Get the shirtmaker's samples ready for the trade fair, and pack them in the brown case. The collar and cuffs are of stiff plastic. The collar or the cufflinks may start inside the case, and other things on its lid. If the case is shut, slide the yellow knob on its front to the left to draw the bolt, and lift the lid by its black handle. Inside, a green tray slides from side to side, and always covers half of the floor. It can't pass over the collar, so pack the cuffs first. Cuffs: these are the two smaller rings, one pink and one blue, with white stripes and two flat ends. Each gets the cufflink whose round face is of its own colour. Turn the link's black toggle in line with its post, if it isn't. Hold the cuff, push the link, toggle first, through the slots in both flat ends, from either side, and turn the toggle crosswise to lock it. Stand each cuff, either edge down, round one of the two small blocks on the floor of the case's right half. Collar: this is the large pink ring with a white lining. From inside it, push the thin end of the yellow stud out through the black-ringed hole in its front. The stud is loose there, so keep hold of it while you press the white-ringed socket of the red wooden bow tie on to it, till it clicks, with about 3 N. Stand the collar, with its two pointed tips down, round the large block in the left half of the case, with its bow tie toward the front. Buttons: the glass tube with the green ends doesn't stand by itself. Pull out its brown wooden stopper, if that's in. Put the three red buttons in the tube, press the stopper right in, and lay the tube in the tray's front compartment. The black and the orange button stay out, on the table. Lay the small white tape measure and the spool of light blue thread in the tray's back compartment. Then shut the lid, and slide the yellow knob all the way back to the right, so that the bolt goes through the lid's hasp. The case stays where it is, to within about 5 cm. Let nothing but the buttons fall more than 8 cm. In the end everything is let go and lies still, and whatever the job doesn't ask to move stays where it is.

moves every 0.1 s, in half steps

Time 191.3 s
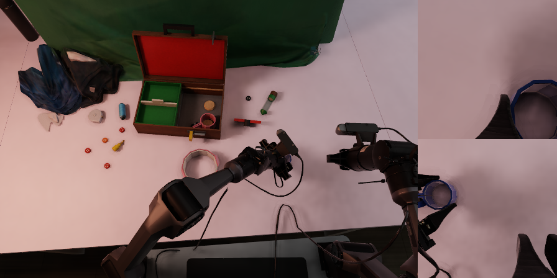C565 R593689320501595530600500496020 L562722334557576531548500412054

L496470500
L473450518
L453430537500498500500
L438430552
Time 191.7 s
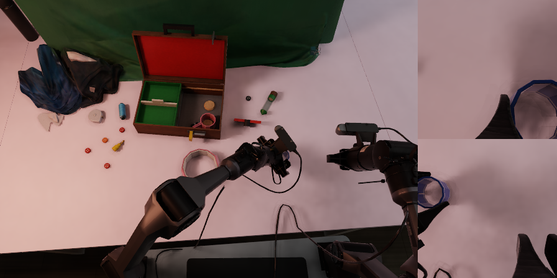C565 R593689320501595530600500496020 L558716337556577531548500412054

L431440561500496500500
L433450559
L453464539
L455464537500498498500
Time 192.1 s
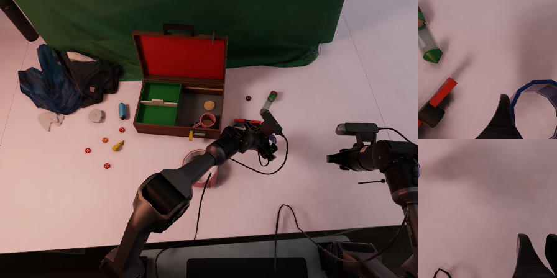C565 R593689320501595530600500496020 L547711346555577532550501413054

L449462542
L440458548500498498500
L453462539
L453462541500498498500
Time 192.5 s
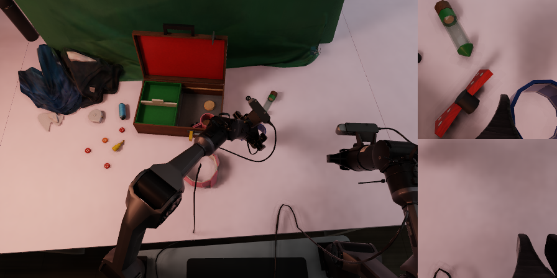C565 R593689320501595530600500496020 L539707354554577533552500414054

L449462544500498500500
L442460548
L453468537
L451474539498498500500
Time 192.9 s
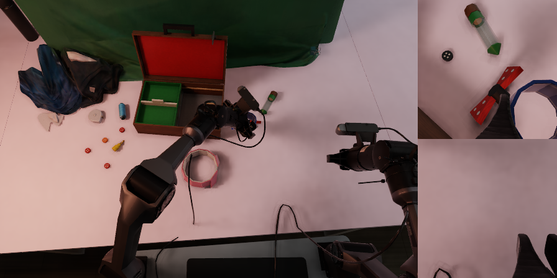C565 R593689320501595530600500496020 L531702362554577535553501415054

L447476542498496500500
L440474548
L453482537
L449486540498496500500
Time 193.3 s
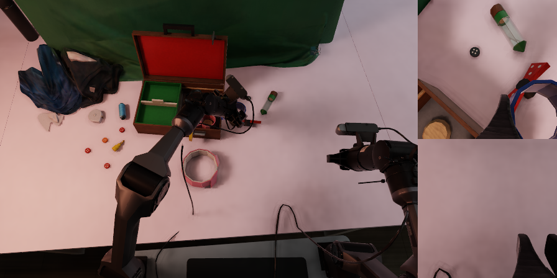C565 R593689320501595530600500496020 L522699369553577536555501417054

L445486544
L440486550496496500500
L453488537
L451492539498496500500
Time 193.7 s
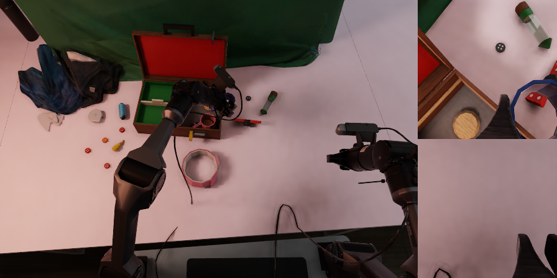C565 R593689320501595530600500496020 L514698377552577537558501419054

L447496544498496500500
L442498552498496502500
L453498537
L453514537498494502500
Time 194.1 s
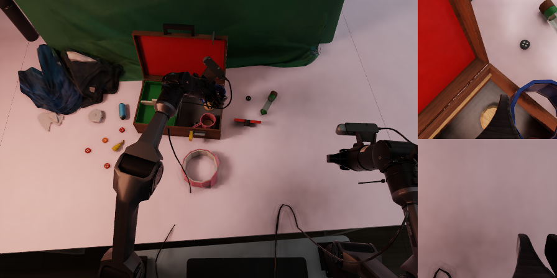C565 R593689320501595530600500496020 L506698386550577539560501420054

L453528539498494502500
L459532539498494502500
L470542524
L481542511
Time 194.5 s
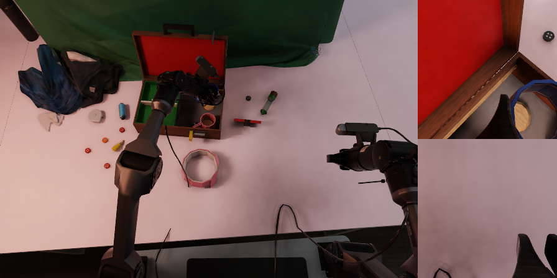C565 R593689320501595530600500496020 L501704391548578540563501422054

L490538505
L496534504
L498530502
L498524500
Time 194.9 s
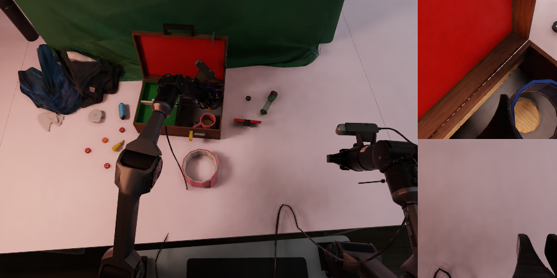C565 R593689320501595530600500496020 L500710392548578540563501422054

L498520500
L498518500
L498518500
L498520498
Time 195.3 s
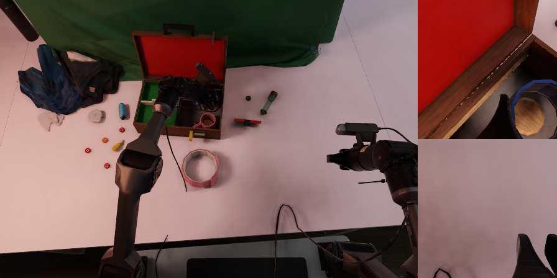C565 R593689320501595530600500496020 L500712392548578540563501422054

L498514498
L498508498
L500504498
hold
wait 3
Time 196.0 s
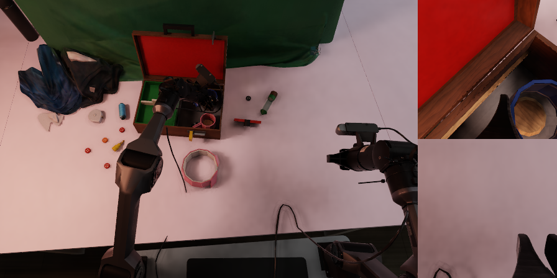C565 R593689320501595530600500496020 L500714392548578540563501422054

hold
hold
hold
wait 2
L498508500
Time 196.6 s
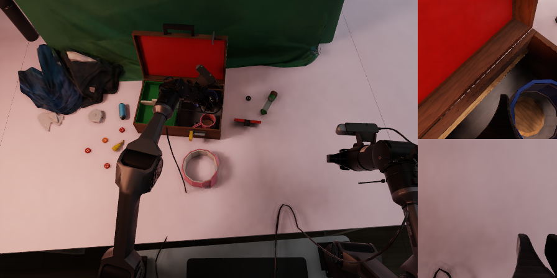C565 R593689320501595530600500496020 L500714391548578539563500422054

L498516502
L498520502502500498500
L498516502
L498516502
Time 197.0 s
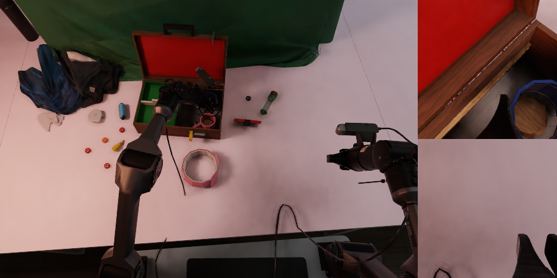C565 R593689320501595530600500496020 L500717391549578540562500422054

L500514502
L500516502500500498500
L498520502
L498518502
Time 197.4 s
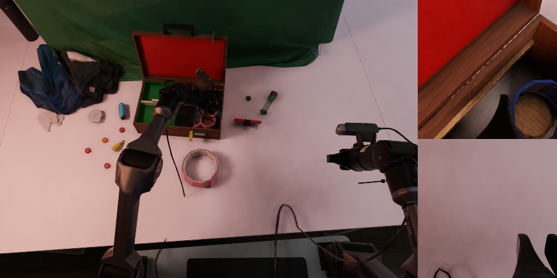C565 R593689320501595530600500496020 L500719391550577540562500422054

L498512502
L500506500
hold
hold
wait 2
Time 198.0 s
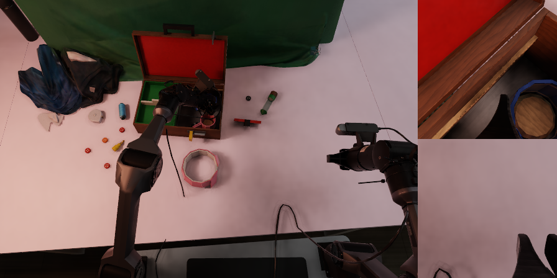C565 R593689320501595530600500496020 L500720391550577540562500422054

R491506509502492498519 L500502500502500500514
R483510517504484498519 L500502500502500500513
R467518534508470497510 L500500500500500498508
R455526545510458497500
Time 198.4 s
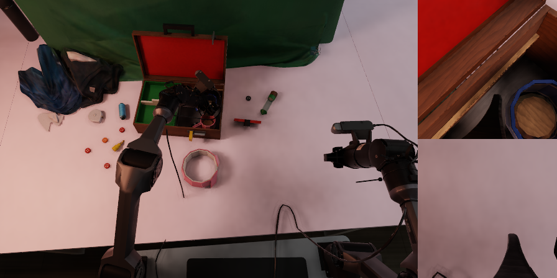C565 R590690324500594533600499505038 L500721391550577540563500422065

R444532550510452497500 L492486493
R442536550510450495500 L485476487
R442536550510450495500 L477450480
R442534550512450495500 L475426480
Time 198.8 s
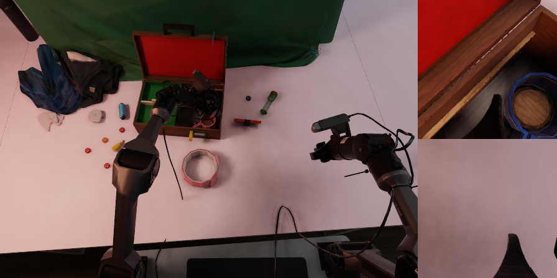C565 R582695332492593537595495531039 L498717390550576541563500422065

R444532548510454497500 L461420479500498502500
R446530546510456497500 L449426478
R457520535510466499500 L451450482496496504500
R461514535510468499500 L437468481494494504500
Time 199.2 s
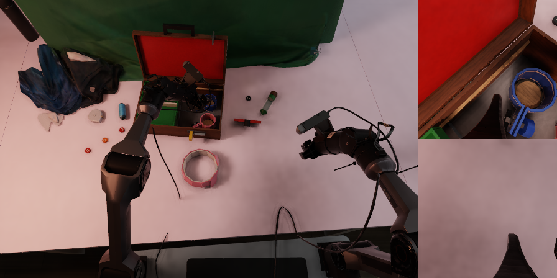C565 R575700338485591538586493551039 L491705388549576543564501423065

R463512535510470499500 L427478479494492504500
R461514537510468497500 L418480476494492506500
R470508528510476499500 L439484481496496504500
R470508528510476499500 L437486481496496504500
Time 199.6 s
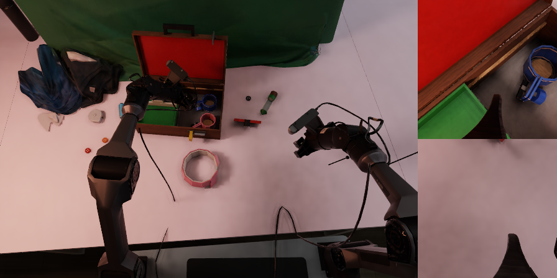C565 R570703343480590539577490563039 L479702387546577544569500428065

R466510532510474499500 L429490479496496504500
R461512537510470499500 L422490474494496504500
R470508528508478499500 L441490482496496504500
R470508528508476499500 L439494481496496504500
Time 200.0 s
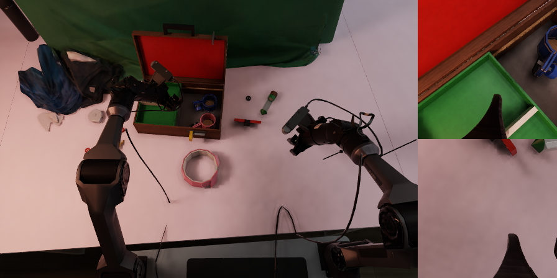C565 R566705348476589539567487573039 L467700384543578545572500430065

R466510530508474499500 L433498479496496504500
R461512535510468497500 L422502474494496504500
R470508526508478499500 L439502480496496502500
R464512531510472499500 L447502482496496502500
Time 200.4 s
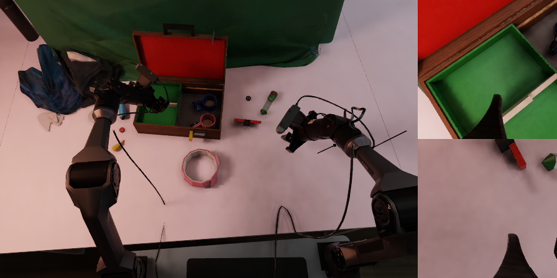C565 R561708352471588538556484581039 L455701382540580545574501433065

R453518541510464499500 L451504482496496502500
R442522550512454497500 L469502486
R444522548512454497500 L485500487
R457514533510466497500 L497498490
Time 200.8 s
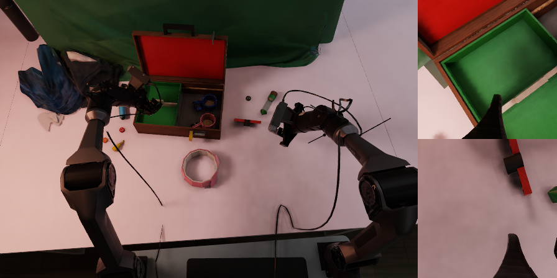C565 R554711360464586536537478590039 L450701381538581546576501435065

R462512525508472499500 L503496490
R464512519506474498500 L505496492
R467512518504474500500 L505496492
R471510514502478500500 L505496492
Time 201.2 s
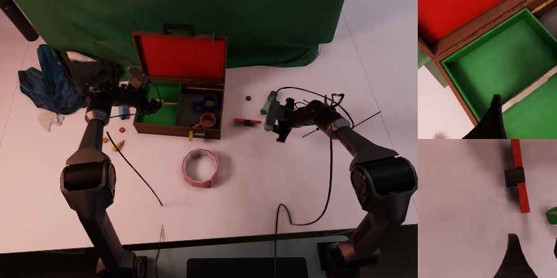C565 R550714365461585535525473593039 L450701381538581545576501435065

R473506508502482500500 L505496492
R475506506502484500500 L505496492
R476504504502484500500 L504496494
R478504504500486500500 L502496496
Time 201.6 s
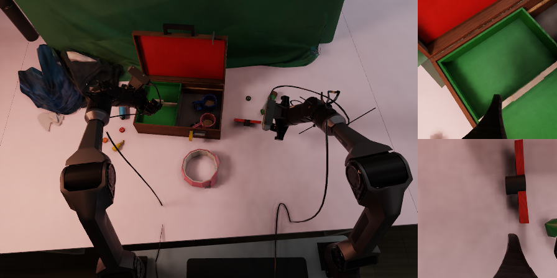C565 R547715367459585533518472594039 L450701380539581544575500434065

R478504504500486500500
R480504503500488500500
R484502497500492500500
R488500495
